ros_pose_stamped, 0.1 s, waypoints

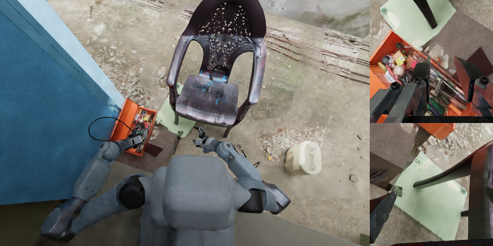R 356 -13 11, 48 62 -62, 79 1 62, 101. L 296 322 74, 45 -35 -82, -86 -43 -28, 28. Camera 55 28 1239, 29 2 -96, 5 -100 0
right_pose: {position: {x: 0.3555, y: -0.0126, z: 0.0111}, orientation: {x: -0.553, y: -0.712, z: -0.434, w: 0.001}}
right_gripper: {position: 0.1014}
left_pose: {position: {x: 0.2964, y: 0.3216, z: 0.0736}, orientation: {x: 0.793, y: -0.532, z: 0.297, w: 0.023}}
left_gripper: {position: 0.0284}

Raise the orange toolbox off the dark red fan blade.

right_pose: {position: {x: 0.3450, y: 0.0104, z: -0.0031}, orientation: {x: -0.521, y: -0.748, z: -0.411, w: 0.002}}
left_pose: {position: {x: 0.2868, y: 0.3342, z: 0.0618}, orientation: {x: 0.792, y: -0.537, z: 0.291, w: 0.023}}
left_gripper: {position: 0.0276}
